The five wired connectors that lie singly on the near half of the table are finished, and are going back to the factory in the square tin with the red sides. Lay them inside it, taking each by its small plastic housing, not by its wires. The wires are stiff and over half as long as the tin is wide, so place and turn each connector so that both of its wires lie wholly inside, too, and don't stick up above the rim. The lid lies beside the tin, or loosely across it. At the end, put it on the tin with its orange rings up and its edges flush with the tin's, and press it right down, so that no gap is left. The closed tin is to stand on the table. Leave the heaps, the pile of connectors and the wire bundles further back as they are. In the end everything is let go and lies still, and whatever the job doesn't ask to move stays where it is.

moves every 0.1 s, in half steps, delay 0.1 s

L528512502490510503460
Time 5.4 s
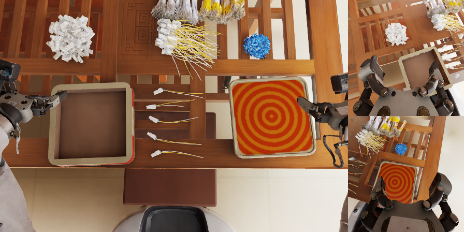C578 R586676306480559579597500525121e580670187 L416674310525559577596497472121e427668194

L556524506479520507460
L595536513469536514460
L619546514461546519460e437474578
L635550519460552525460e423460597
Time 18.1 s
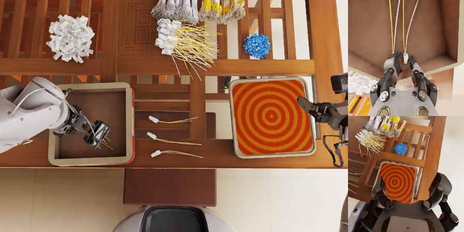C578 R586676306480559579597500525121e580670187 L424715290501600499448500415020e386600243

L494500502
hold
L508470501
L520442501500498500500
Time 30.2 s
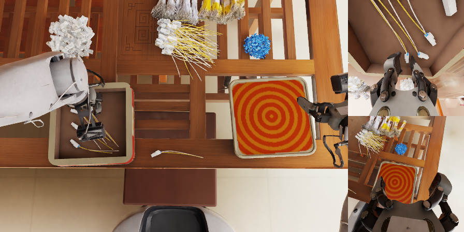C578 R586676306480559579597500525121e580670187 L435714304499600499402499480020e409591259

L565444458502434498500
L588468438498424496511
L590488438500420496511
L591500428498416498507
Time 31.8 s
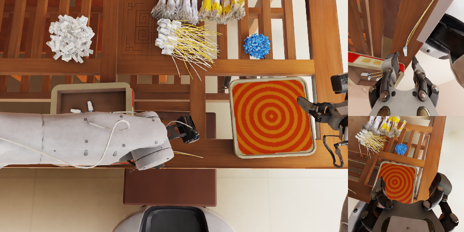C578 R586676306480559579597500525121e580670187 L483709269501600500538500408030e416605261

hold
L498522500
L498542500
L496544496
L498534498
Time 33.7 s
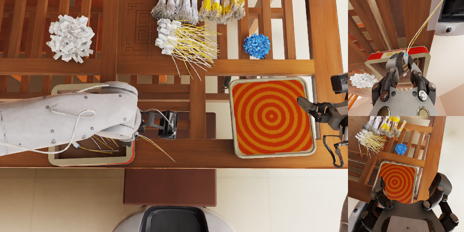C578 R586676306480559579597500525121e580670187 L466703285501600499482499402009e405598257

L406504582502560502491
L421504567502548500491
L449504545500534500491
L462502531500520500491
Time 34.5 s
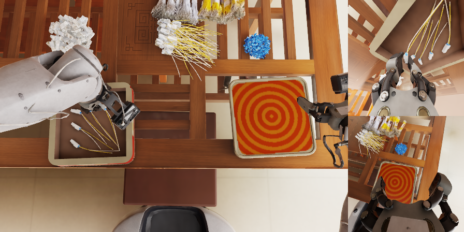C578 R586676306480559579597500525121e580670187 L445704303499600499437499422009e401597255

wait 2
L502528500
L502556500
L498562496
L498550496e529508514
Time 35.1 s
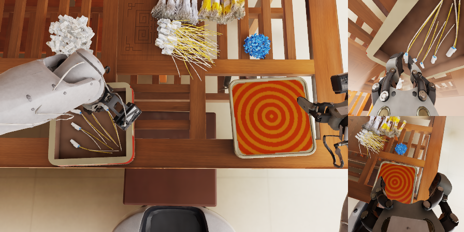C578 R586676306480559579597500525121e580670187 L446709303500600500437500422009e403600256

L498526500500500500514e523494512
L494506502500502502512
L496500502500500500510
hold
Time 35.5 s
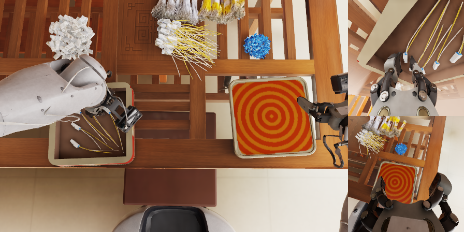C578 R586676306480559579597500525121e580670187 L445715302500600499437499422019e406600258

hold
hold
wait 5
R506518496488498503460 L500470500
R513534493476496506460 L502440500
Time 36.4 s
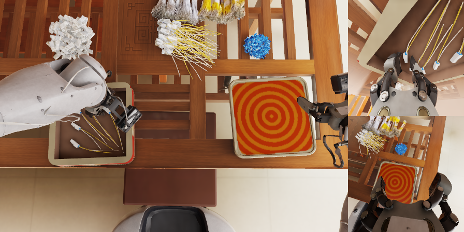C578 R586677306479560578597501525115e581669187 L445715302500600499437499423020e406599258

R525558490461494513460 L542416501494472500500
R529574488448494521470e581464552 L580410497488446499500e547442519
R537580488444498526482e588454558 L623440494482426493539e586454534
R543580485444498526492 L637468497478412495539e600478535
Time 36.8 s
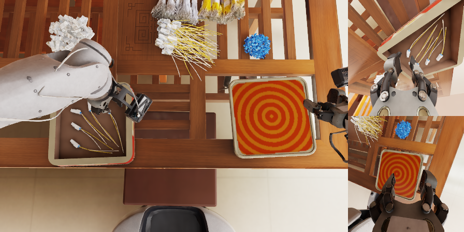C578 R589690303467576556594522526065e590666195 L455701302503600494456496410026e409593259

R535576490458502523500 L647486490475400490527e592508528
R524568498473504520500e536470537 L663492487473394486509e577526521
R510554497483502511500e535474512 L668494483475394480500e553538514
R514540495492502501500 L662496481480404477500
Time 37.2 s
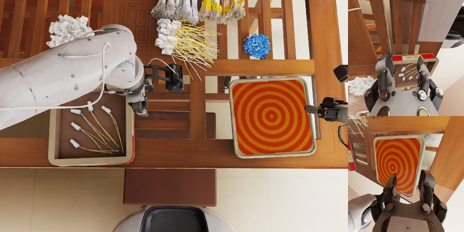C578 R594704301454582535589542517060e598660204 L481698302517598487517484403059e422593263

R504518498 L644498482488416475500
R500506498e526482494 L637498485492420477500
R500502500e535476492 L638498479496422476500
R508506495 L640496480500422474500e512578495
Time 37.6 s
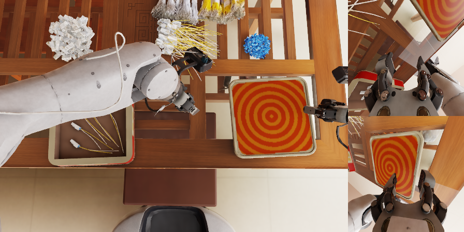C578 R594707301453581534588544516060e602657204 L506697302537593497565472429059e427599264

R504504496 L638498477502424476500e525602488
Re524480496 L644500474504424474500
Re532472494 L620528474503442480500
R506502496 L592556470501458484500
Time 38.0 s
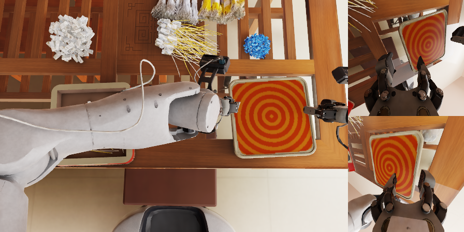C578 R594708301453582534589544516060e606654203 L535697302544584530589461478059e434618261

L543562485501474492500
L521554483496492496500
Re524476498 L504528498
Re522478500 L500512498
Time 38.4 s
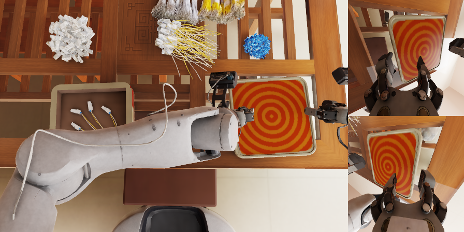C578 R594708301454582533589544516060e608653203 L544707299543582538590456492059e443632256

R506502496 L504502494
L502502494
L502500496
hold
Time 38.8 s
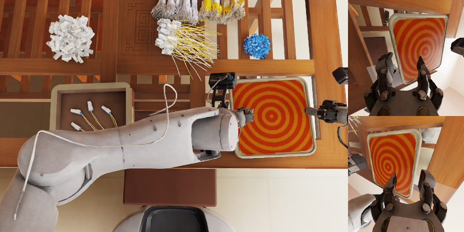C578 R595708301454582533589543516060e610651202 L544708299543582537590456492059e443632256

hold
hold
hold
hold
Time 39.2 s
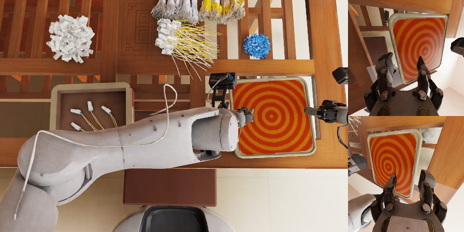C578 R595708301454582533589543516060e610650202 L544708299544582537589456492059e443632255

R494514502 L502514498
R488528501 L504526498
R486532499 L504530498
R488526499 L502522500
R482514499e506494502 L512512501
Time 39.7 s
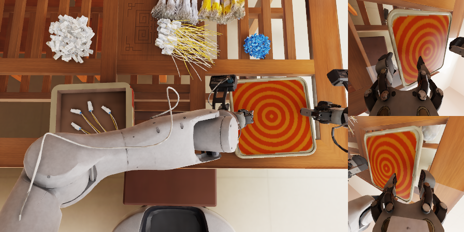C578 R593712301454582534589543515060e609651203 L545712299544582537589456492059e445633254

R474506498e508492499 L522506502
R476500498 L526500500
R478500498 L522500502
R476472498 L516472497
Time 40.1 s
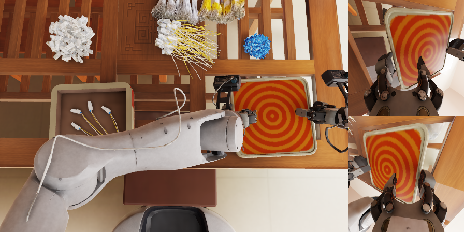C578 R591713301455583534589542514061e610650202 L547713300542582538590457493060e448633254

R476446496 L513442493
R450416499502494504500 L484408495e448460529
R418406496 L452392495502502494500e416452532
R378434496502494502500e506494502 L412422496
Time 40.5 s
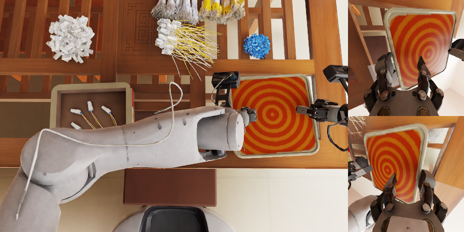C578 R586702301456583533590542514061e611649201 L543703299541583537591459493061e442629256

R354470492e491508507 L390460492500502494500
R339494485500494504500 L374486491
R338496489502494504500 L372490491
R336496489502494506500 L372492491
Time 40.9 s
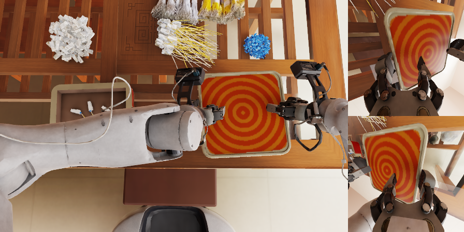C578 R565697300457584534590541513061e610650203 L522697298541583537590458493062e421624257

R334494491502494506500 L370494491
R334494491502494504500 L370494491
R334492489502494504500 L370494493
R334490489502494506500 L370494493
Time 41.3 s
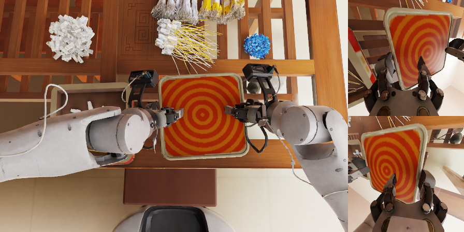C578 R537698299457584534590541513061e600657209 L494697297542583537590458493062e397617249

R335490487502494506500 L370494493
R335492487502494506500 L370494491e422474410
R335492487502494506500 L370494491e432478405
R337492487500494504500 L370494491
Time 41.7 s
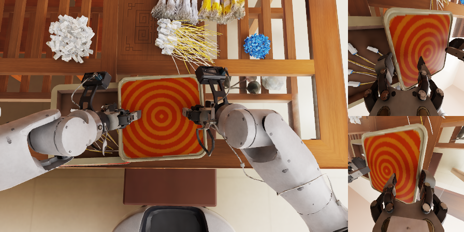C578 R505699298457583534590541513061e583663218 L462698295542583537590458493062e378609231

R337492485500494504500 L370494493
R337490485500494504500 L372496493
R341488485500494504500 L376498494
R363486487502494504500e384498502 L396496495
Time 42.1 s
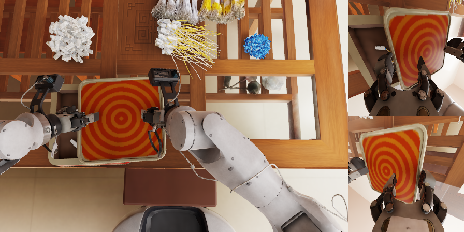C578 R477700297457584534590541513061e563664225 L434698294542583537590457493062e370603216

R381486486502496504500e394496491 L416496494
R411492484498498506500 L446496496
R435490487498496506500 L468496498
R462490491 L496494498502504496500
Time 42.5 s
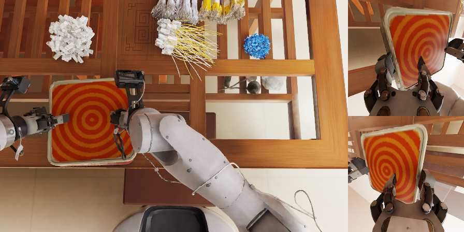C578 R459699296456583534590542514061e547663225 L416698293541583538591458494062e368601208

R475488490e482498495 L510494499
R482488493e486500493 L516494499
R483490491 L518496497
R485490491 L518496497
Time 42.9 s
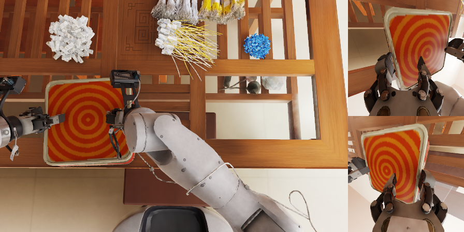C578 R457699296456583534590542514061e544663225 L414698293541583538591458493062e367600208

R485490491 L518494497
R484490493 L518494499
R484490493 L518494499
R485500489500500502500 L518508499500506496500
R485510485 L520524497500510496500
R485516485 L520528497500508496500
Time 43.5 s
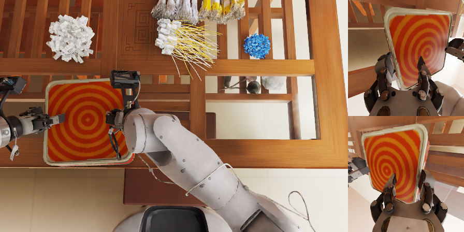C578 R457700296456583534590542513061e544663224 L414699293541583538591458493062e367600208

R485516489e486508477 L520522497500504496500
R485510491e483506479 L518514497
R487510487 L520512495498504496500
R487504489 L520506495498504496500
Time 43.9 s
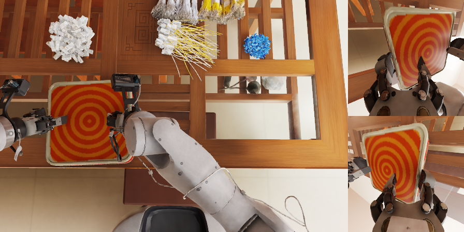C578 R457703295457583535590542513061e542664221 L414704294542583538591458491062e368602210

R487500489 L522502496
R487498489 L522500496500504496500
R487498489 L522500496498504496500
R487498489 L522500494498504496500
R487500489 L522500494498504496500
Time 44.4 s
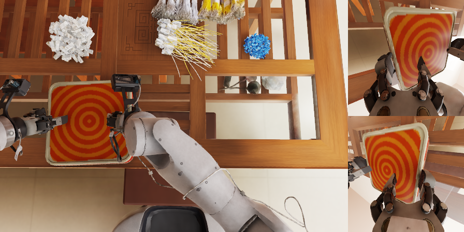C578 R457704295456583535590542513061e542664221 L414704294542583538591458491062e368602211

R487500489 L522500494500504496500
R487498489 L522500494500504496500
R511494489500498502500 L498494494498504496500
R535490488 L476490492498504496500
R559462492508500503500 L442462492508500499500
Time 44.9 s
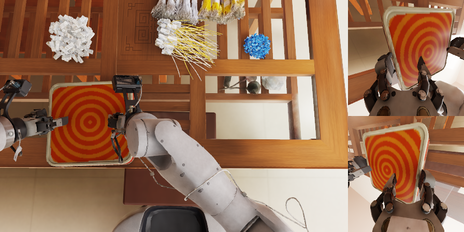C578 R458703294455583535589543514061e544665220 L414704293544582536590457489061e368602210

R577440495516500501500 L418438492518496501500
R571436495518500499500e550518471 L424432491518496501500
R561446494514500497500e534514472 L438442492516498501500
R539462493508500501500 L458458497512500501500
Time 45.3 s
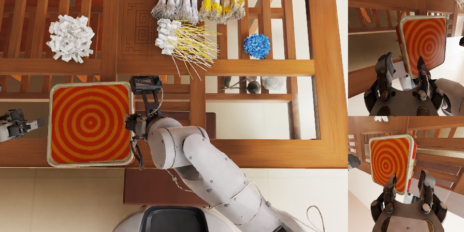C578 R471693293455579542589541518060e554668216 L401693290544578544589458485060e366597200

R528472498508500501500 L468470498508498503500
R516488499 L484484501
R506496500 L492492501
L498496502
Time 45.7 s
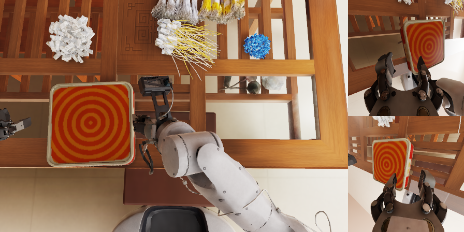C578 R476688292455577545589540519060e558669214 L397689290543577547590459484060e366595194

hold
hold
hold
hold
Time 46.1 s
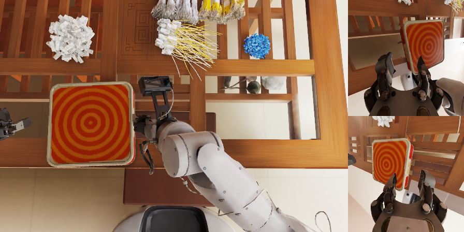C578 R476688292455577545589540519060e558669214 L397689290543577548590459484060e366595194

hold
hold
hold
hold
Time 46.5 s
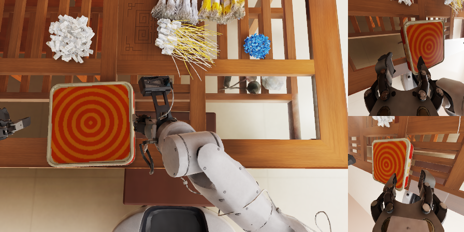C578 R476688292455577545589540520060e558669214 L396688290543577548590459484060e366595194

hold
hold
hold
hold
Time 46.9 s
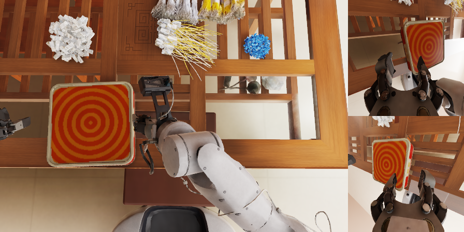C578 R476688292455577545589540520060e558669214 L396688290543577548590459484060e366595194

done
